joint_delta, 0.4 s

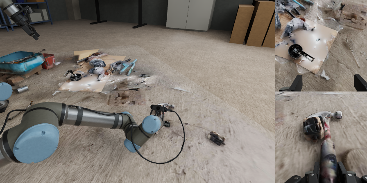R joints -89 -165 -41 -22 127 -33, 980 -260 24, 54 61 -58, 75 -66 0, 35. L joints -45 -53 -110 -85 72 41, 375 378 436, 50 2 -87, 0 -100 -2, 87. Camera 561 -932 688, 33 80 -50, 93 -38 0

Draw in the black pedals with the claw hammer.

R474505509414571387465 L500500500500500500501
